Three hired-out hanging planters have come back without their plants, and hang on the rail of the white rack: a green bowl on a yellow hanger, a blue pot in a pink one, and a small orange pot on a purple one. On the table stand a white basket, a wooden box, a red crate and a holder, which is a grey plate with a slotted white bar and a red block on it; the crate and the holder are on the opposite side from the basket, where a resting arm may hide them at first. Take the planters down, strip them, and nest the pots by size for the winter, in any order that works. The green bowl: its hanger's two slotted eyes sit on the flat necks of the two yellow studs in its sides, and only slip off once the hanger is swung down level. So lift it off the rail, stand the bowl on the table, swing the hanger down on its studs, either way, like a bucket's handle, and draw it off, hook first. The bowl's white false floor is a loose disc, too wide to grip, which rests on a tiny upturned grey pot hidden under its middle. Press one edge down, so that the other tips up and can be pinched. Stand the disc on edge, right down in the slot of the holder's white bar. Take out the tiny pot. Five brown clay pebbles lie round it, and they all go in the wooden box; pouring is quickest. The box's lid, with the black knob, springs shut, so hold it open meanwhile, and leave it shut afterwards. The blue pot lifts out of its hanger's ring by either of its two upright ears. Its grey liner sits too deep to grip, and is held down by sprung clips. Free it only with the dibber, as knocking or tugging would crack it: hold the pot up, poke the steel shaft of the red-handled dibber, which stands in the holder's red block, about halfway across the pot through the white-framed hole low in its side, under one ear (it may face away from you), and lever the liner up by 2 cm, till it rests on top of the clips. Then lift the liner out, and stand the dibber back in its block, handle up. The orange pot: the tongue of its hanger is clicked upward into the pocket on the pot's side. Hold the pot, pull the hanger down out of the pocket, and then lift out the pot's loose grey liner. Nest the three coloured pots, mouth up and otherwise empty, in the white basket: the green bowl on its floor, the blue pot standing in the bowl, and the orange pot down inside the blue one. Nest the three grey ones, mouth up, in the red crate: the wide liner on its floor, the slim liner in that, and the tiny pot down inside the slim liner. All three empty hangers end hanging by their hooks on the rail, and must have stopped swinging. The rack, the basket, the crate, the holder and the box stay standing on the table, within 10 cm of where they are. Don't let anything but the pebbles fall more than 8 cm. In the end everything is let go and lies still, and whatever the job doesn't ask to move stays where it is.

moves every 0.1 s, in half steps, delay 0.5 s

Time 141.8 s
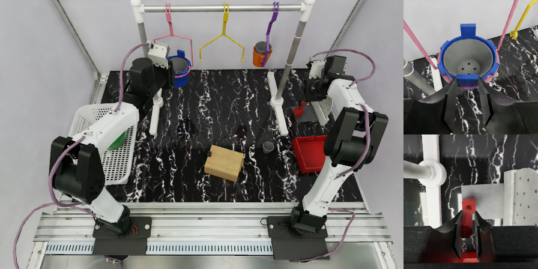C559 R606689408496579561600500506017 L469648410533520592594501466030

R500442496 L503436505498462497490
R499458494 L494444506496460498490
R498478492 L487452505496460498490
R498496492 L483460503496464498490
R499496494 L480472502499470498490
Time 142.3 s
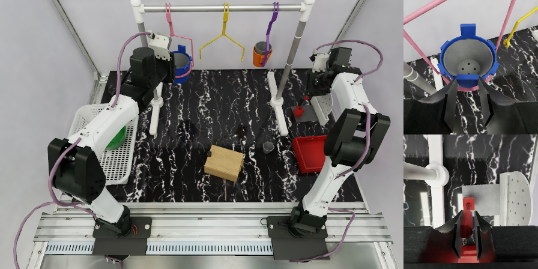C559 R606679409496579562600500506017 L472639410530524592595501469030

R499494498 L482474501501474497490
R500494500 L485474502502476496490
R499494503 L489466504502476496490
L492460502504478495490
L492458502504478495490
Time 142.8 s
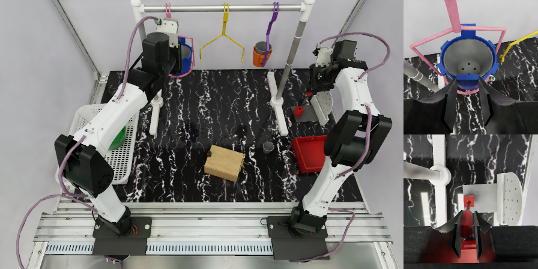C559 R606674408496579561600500506017 L474631411515528595599502484030

L488466500507480496490
L487474501507484496490
L487482501507486496490
L488482503507488496490
L489480504507490496490
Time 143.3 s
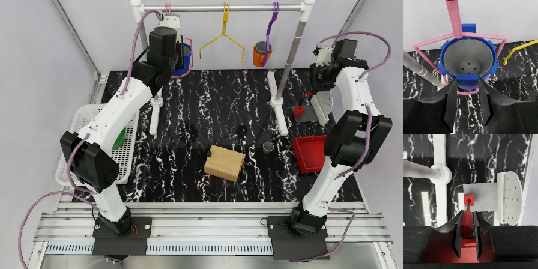C559 R606673408496579561600500506017 L475629411507531595600502492030

L491478505509490495490
L493476504509492495490
L495480503507494496490
L498482504507498496490
L501484502505500497490
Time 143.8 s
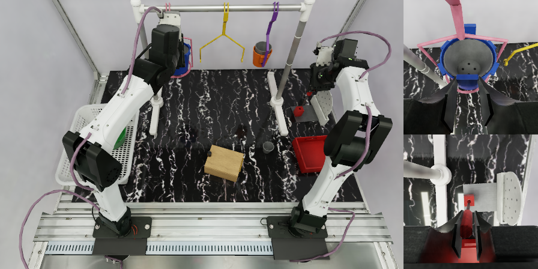C559 R606673408496579561600500506017 L474629410503532595600503496030

L502490503
L501492502
L501494502
hold
hold
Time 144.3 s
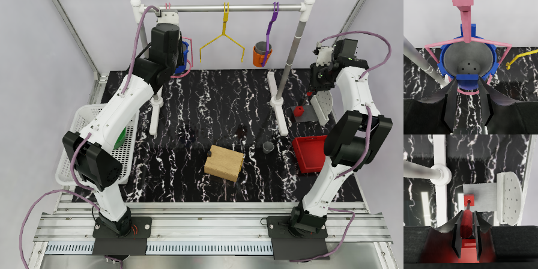C559 R606673408496579561600500506017 L473627411500530595600501500030

hold
hold
hold
R483486480502500511490 L500500493498500501490
R465470460501498521490 L501498486494500501490
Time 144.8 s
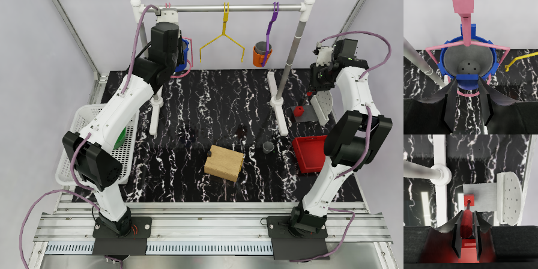C559 R606673408496579561600500506017 L473626411500529596600501500030

R448456443501496530490 L501496478491500501490
R450450443502496527490 L501498478491500501490
R448432436506496529490 L501508474488502503490
R443428431507496531490 L499520470483500503490
R436434419503496536490 L498518466481500504490
R445448430499496531490 L501510469485500502490
R443446431501496532490 L501510469486500504490
R439448429500496535490 L499516468486500504490
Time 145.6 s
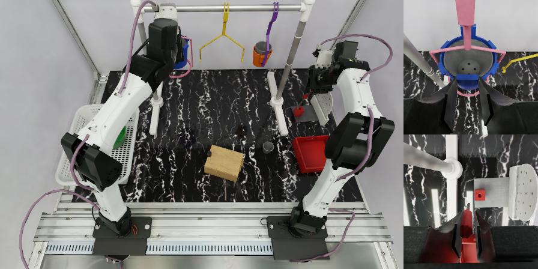C559 R601672404488579560599510507017 L473622410500528596600499500030

R432446417497494539490 L497518464484500505490
R442450430499494533490 L495518468486500504490
R439444429502494534490 L493510465489500504490
R436448427500494535490 L492504463492500502490
R429448416497494539490 L492498456493500504490
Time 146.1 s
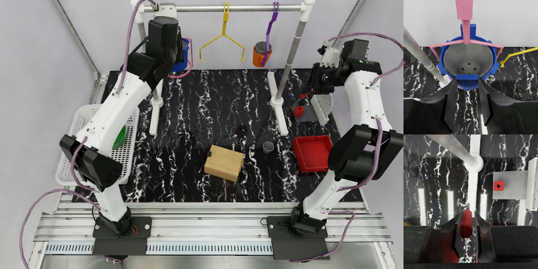C559 R592662394474574562596526508017 L474621406501532595600499499030

R442454430499494533490 L492496458
R439448429500494535490 L489496453
R438448427498494536490 L486500453495496503490
R430448418497494541490 L483506452493496504490
R441456428497494534490 L484512458491496505490
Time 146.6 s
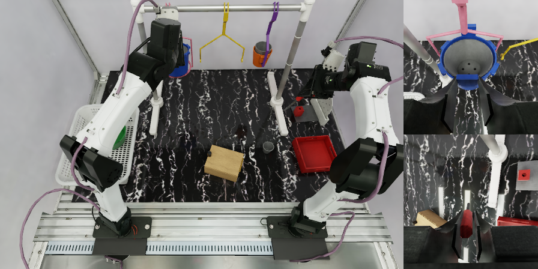C559 R583654384461568562590542510017 L475623404501537593600500499030

R440452426498494536490 L483516459491496505490
R438450427498492536490 L483518459491494505490
R432448420497492541490 L484520454491494508490
R442456430497492534490 L484516458492496507490
R439452429498492536490 L484516454492496507490
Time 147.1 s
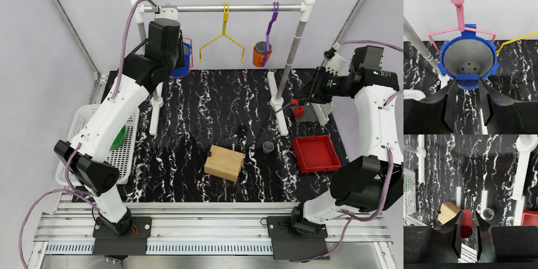C559 R574645374449560562582557512017 L475619399503535594600498497030

R437452428498492536490 L480518451492496507490
R430450421497492541490 L482518446492494507490
R441456435499492533490 L483518452492496507490
R439448436502490534490 L483518447491496505490
R436446438503490536490 L481520444491496505490
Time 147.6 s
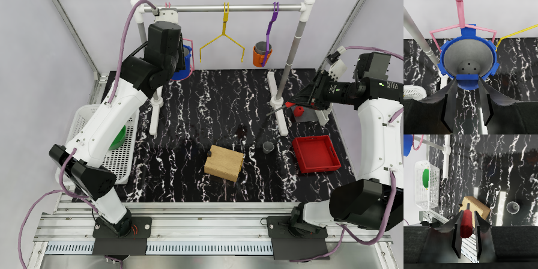C559 R566637365440550562571569514017 L476619395503535594600498497030

R431448431500490539490 L480524435492494507490
R442454441502490534490 L481524441492496507490
R444446440504490535490 L482524446494500506490
R445446442503490536490 L482524450494504506490
R439448436500490539490 L487528450496506505490
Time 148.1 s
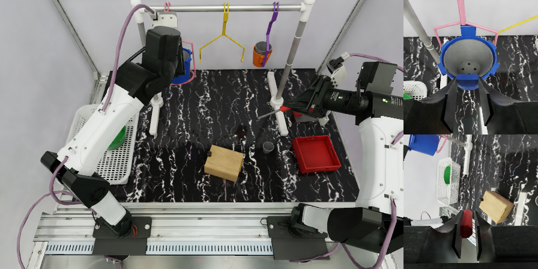C559 R559630355432541561560579513017 L476618389504535594600498497030

R449452444502490531490 L492522458498506504490
R467464464503492521490 L501516458502520499490
R485480486501494513490 L507512456507532496490
R492496498498496508490 L513514451509544495490
R494504497499496505490 L518506448512550493490
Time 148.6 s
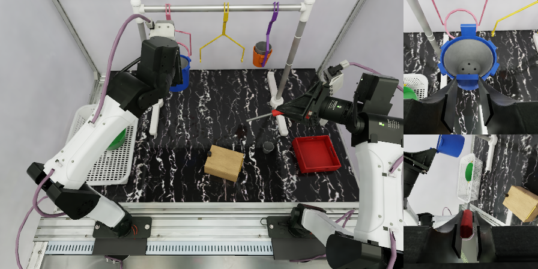C559 R548622344424526560542590514017 L475619379506535593600498495030

R492506495499496503490 L523498452515554491490
R492508495 L526502457517556490490
R494504494 L528506458518558492490
R496500493 L534508455517560493490
R499498494 L538506450518562492490
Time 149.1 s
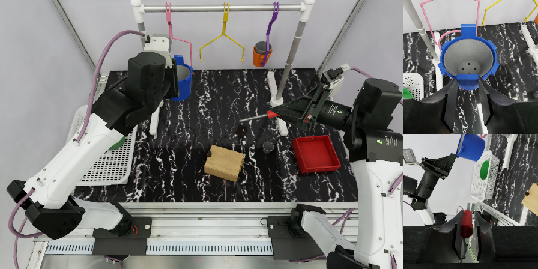C559 R544616340422518559534593516017 L476619370523531592597493478030

R500498496 L538504447517562490490
R499500498 L537504445519564489490
R500500500 L536504444519564489490
L535504442519564489490
L536506439519566489490
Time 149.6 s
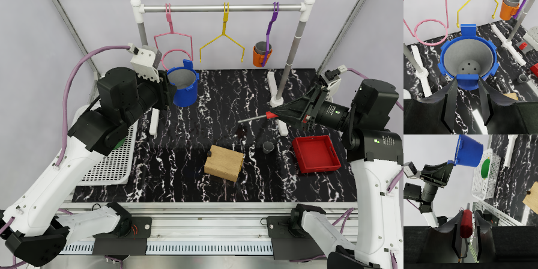C559 R544617340421518558533593516017 L477618363551520584586489450030

L536504435519566489490
L535506433519566489490
L532508432519566489490
L529508432516564488490
L521510446511548491490
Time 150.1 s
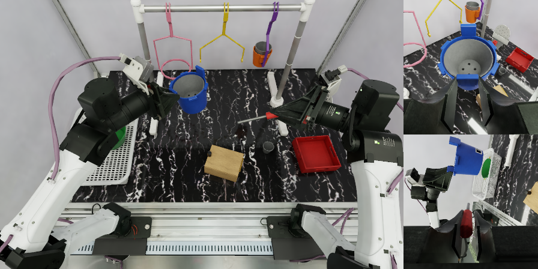C559 R543617340420518558533593517017 L481617355576506565565488425030

L518512448509546492490
L515516454508540493490
L512522461504538495490
L509528472499528498490
L507530480496524500490
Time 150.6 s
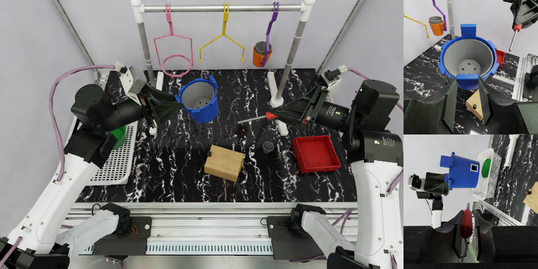C559 R543617340420518558533593517017 L485615346593493537537495407030

L505536485493520500490
L505540488491522501490
L506542490490522499490
L506540490488520500490
L504538495488514500490
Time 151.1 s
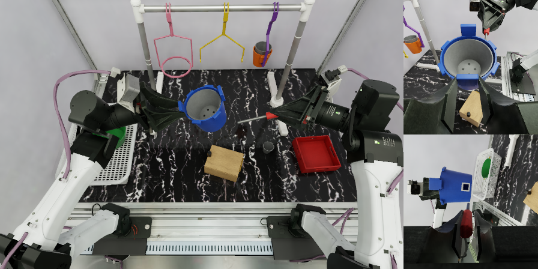C559 R543617340420518558533593517017 L487611338598485516516504401030

L501536502485508502490
L500536507483502503490
L501540513481498504490
L500542519480496505490
L500544519477496504490
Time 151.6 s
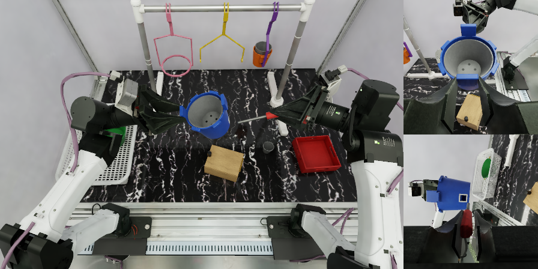C559 R543617340420518558533593517017 L488612334598482502503508400030

L500540519480496505490
L500530516483496503490
L502516511488498503490
L501506506494498501490
L500500504
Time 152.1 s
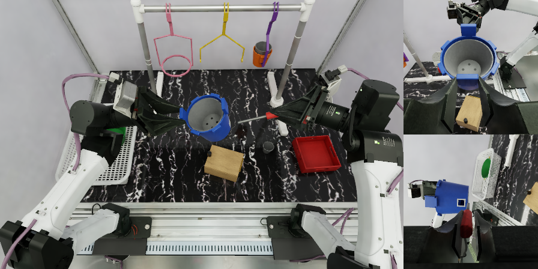C559 R543617340420518558533593517017 L488612333598482500501509400030

L499496503
L499494503
L499494503
L498492501
L500494500
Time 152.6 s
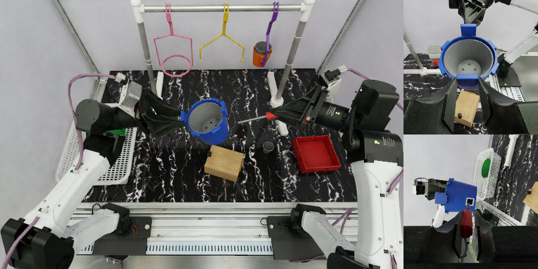C559 R543617340420518558533593517017 L488617334599485501501500400030

L500494500
L500494500
L501494497
L501494497
L499494498
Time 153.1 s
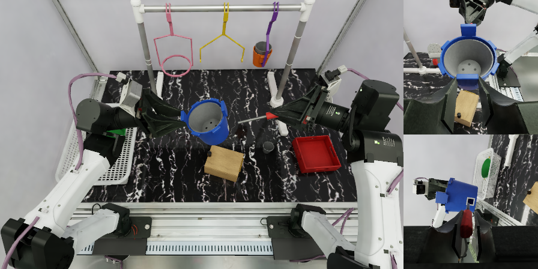C559 R543617340420518558533593517017 L488617335599485502502499400030

L501494497
L501494497
L501496497
L499496498
R496504500 L499496498
R491508501 L499496498
R489510502 L501496497
R489512504 L501496497
R488516507500504504490
R490518506
R494512506500504504490
R500504507
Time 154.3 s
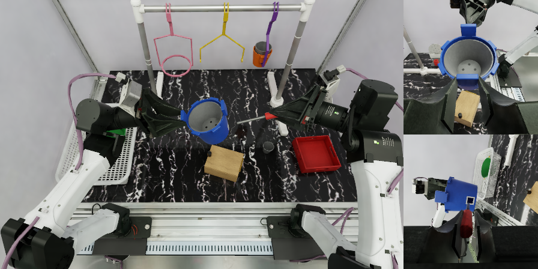C559 R543617339420518557533593517017 L488617335599485502503500400030

R501502506
R500504504
R500506504
R501504502
hold
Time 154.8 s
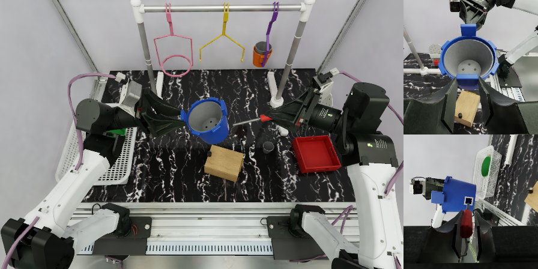C559 R540619340420518557533593516017 L488617335599484502503500400030

hold
hold
hold
hold
hold
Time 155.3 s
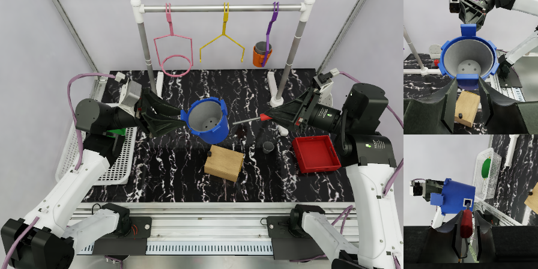C559 R540619340420517558532593516017 L488616335599484502503501400030

R496502500
R493500500
R488502500
R484502500
R484502500
R485502502
R485502502
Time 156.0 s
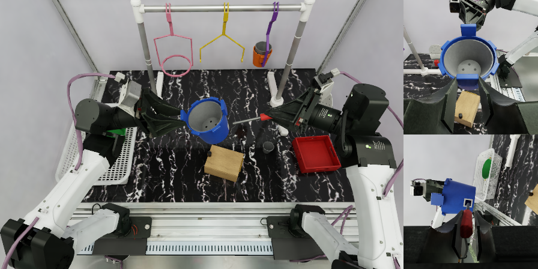C559 R540619340420517558532593516017 L488616335599484502503501400030

R488502503
R488502503
R486502504
R486500504
R486502504
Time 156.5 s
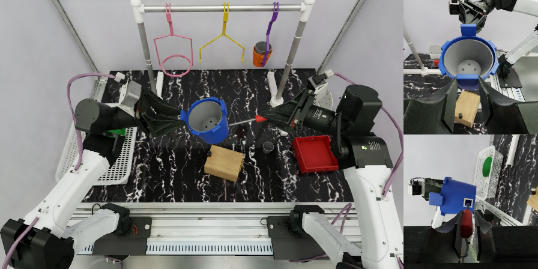C559 R537620340420517557532593516017 L488616335599484502503501400030

R486500504
R489500504
R486500504
R486500504504504500490
R486500504
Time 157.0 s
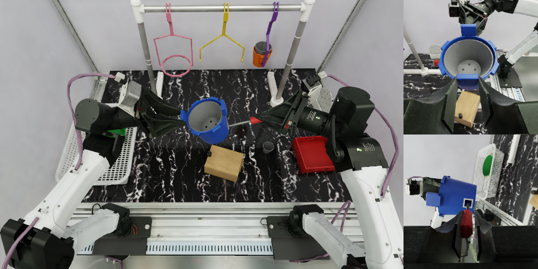C559 R534622339419518556532594516017 L488616335599484502503501400030

R486500504
R487498505504504500490
R489498504
R489500504
R487500505
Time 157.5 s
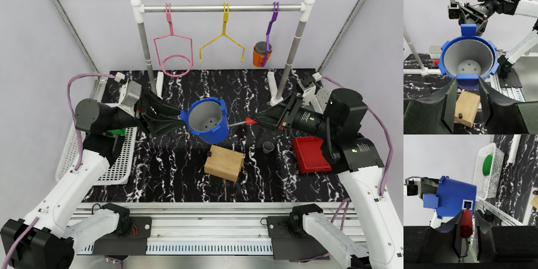C559 R531623339419518556532593516017 L488616335599484502503501400030

R487500505
R486498504
R486498504
R487498505
R491496505
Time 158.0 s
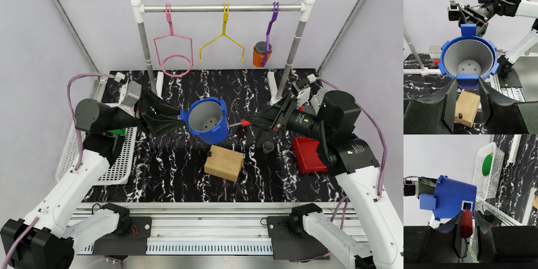C559 R528624339419518556532593516017 L488616335599484502503501400030

R497494506
R500494507
R500494504
R500496504
R499496503
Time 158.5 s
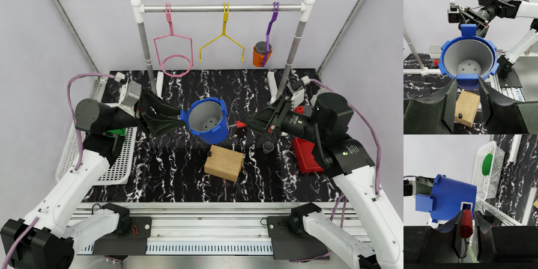C559 R525625339419518556533593516017 L488616335599484502503501400030

R499496503
hold
hold
hold
hold
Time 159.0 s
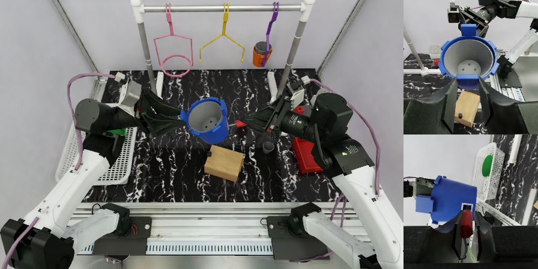C559 R525625339420518557533593517017 L488616335599484502503501400030

hold
R500502500499500510490 L498502501501500497490
R500506500499500522490 L498504501500500496490
R502508499498500529490 L498506501500500493490
R502502499502500534490 L498512501499500491490
R503502501500498535490 L497514502499500491490
R502504503498498536490 L496514505499498491490
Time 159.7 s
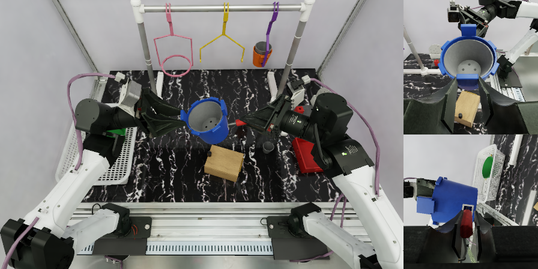C559 R525624339420517558532593517017 L488616335599484502503501400030

R502500503500498535490 L496514505498498489490
R503498501500498535490 L496512505498498489490
R503496501501498537490 L498512504498498489490
R504492500502500538490 L496512505497498490490
R503486498503500540490 L496514505496498489490
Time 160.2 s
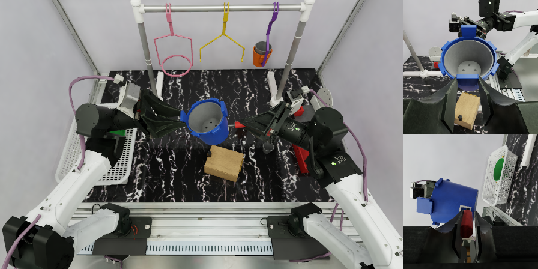C559 R525628339419502559514598516017 L488617334598481501502502400030

R503482501503502540490 L495516508496496489490
R504480502503502540490 L495518508495496487490
R502482503504502542490 L496518509493496488490
R502482503504502542490 L497520511491496489490
R503484501504504542490 L497520511491496489490
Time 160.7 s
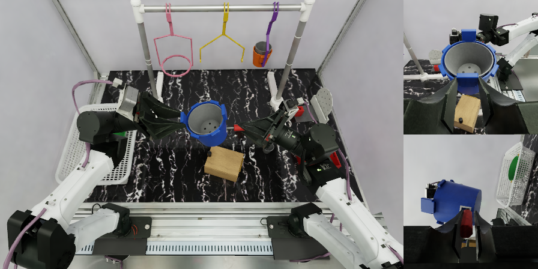C559 R524632339419488558495599514017 L488617333598478500500504400030

R504478500505504532490 L496518509490496492490
R509476499506504522490 L498514508490496492490
R509472499507504512490 L499512510490496494490
R507478500505502509490 L500516512488496495490
R505484501504502507490 L500522512486498496490
